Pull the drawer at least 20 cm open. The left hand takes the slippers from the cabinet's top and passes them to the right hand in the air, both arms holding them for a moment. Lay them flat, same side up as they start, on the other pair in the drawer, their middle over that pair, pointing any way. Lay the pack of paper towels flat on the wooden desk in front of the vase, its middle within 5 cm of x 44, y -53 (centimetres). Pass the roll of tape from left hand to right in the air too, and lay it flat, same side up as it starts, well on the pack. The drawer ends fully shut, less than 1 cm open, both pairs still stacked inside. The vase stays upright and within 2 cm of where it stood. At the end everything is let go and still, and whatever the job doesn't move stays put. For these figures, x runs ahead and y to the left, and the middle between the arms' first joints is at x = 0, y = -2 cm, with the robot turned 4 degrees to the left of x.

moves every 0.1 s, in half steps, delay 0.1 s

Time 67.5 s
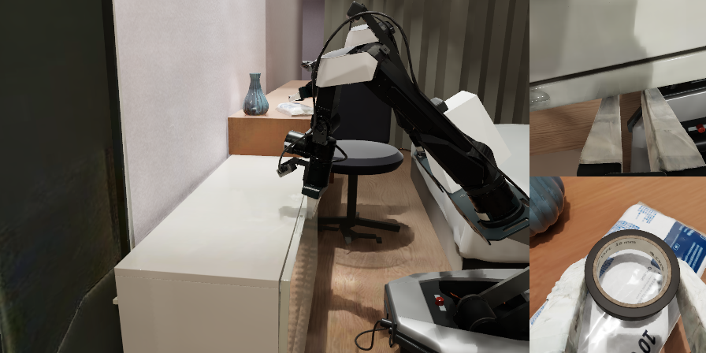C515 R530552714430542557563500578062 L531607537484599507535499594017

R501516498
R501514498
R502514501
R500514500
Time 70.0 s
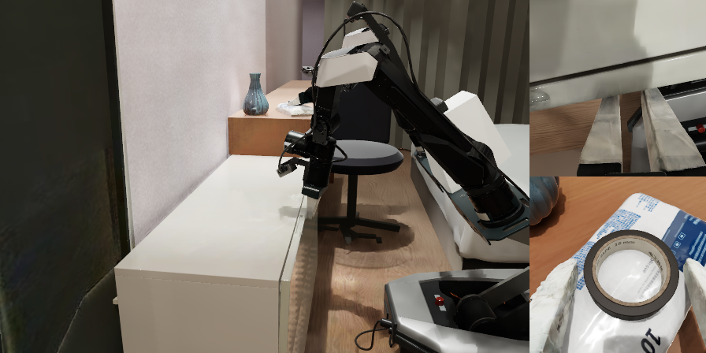C515 R529556714429540558563500577080 L531607537483598506534500594017

R531444473 L549466486
R546430460 L559448479502504496500
R556424447504500506500 L555438473501506494500
R562430445 L552438470501504494500
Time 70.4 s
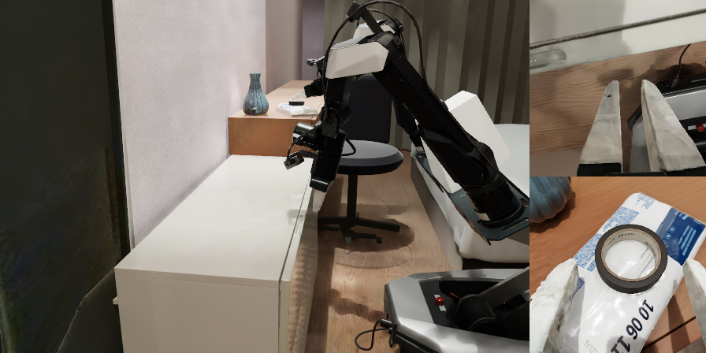C515 R536548708429542557563500578080 L535600534481598506533500594017

R553442454 L542450476
R541452464 L538462481500504496500
R522472482 L528480491500504496500
R508486493 L523494498501504494500
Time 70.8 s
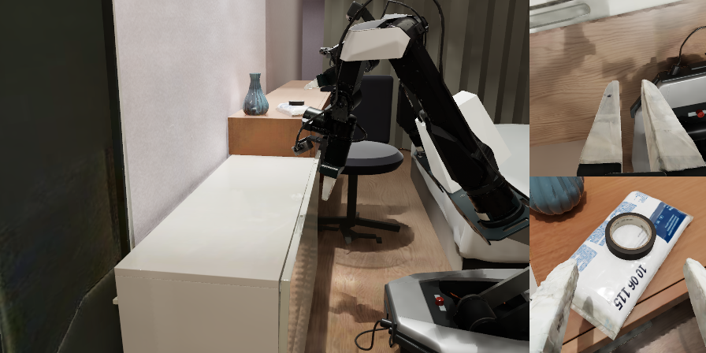C515 R545538700428540557563501578080 L540590529480598507533500594017

R502494501 L520502501499504493500
R500496500 L519504498499504493500
R500496500 L518504500499504493500
R500496500 L518504500500504496500
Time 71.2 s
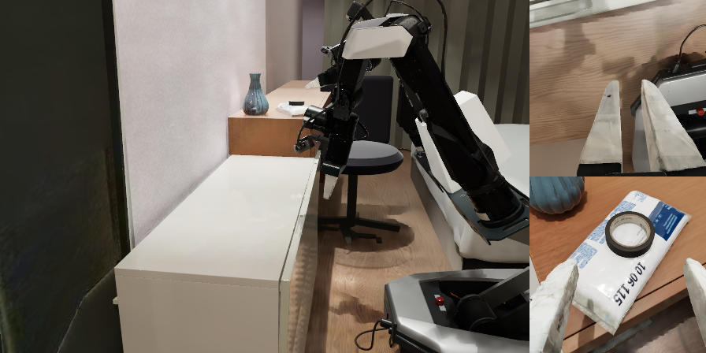C515 R546538700429540557563500578080 L540590528481598506533500594017

L513502502
L509502500
hold
hold
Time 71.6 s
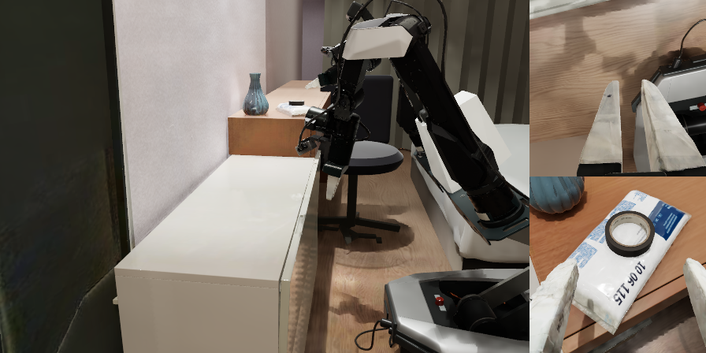C515 R546538700429540557563501578080 L542590528482598506534500594017

hold
hold
hold
hold
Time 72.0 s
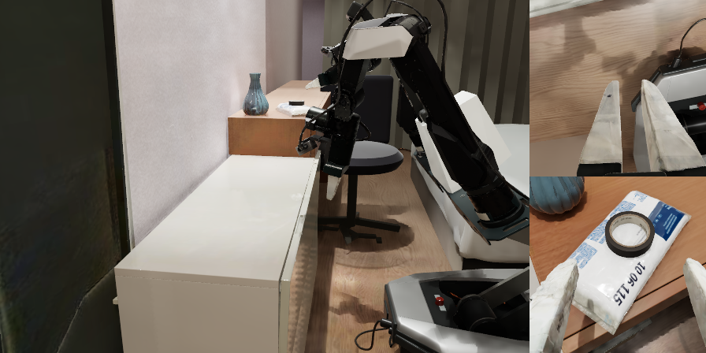C515 R546538700428540557563501578080 L542590528483598506534500594017

hold
hold
hold
hold
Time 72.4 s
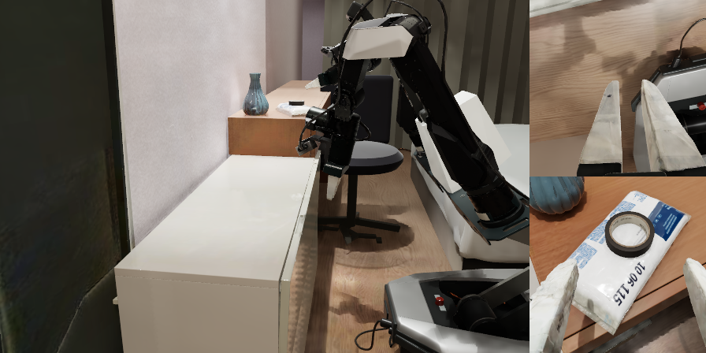C515 R546538700429540557563501578080 L542590528482598506534500594017

hold
hold
hold
hold
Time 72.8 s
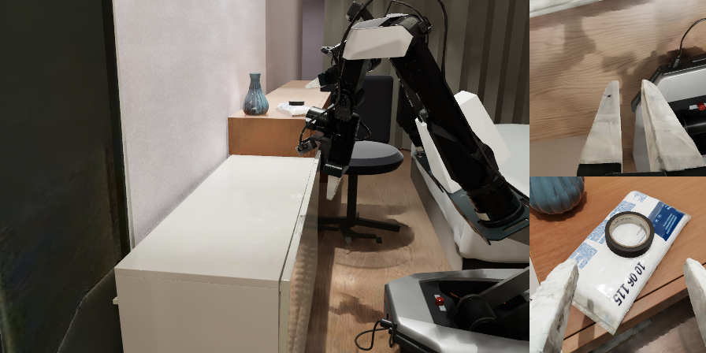C515 R546538700428540557563501578080 L542590528482598506534500594017

done
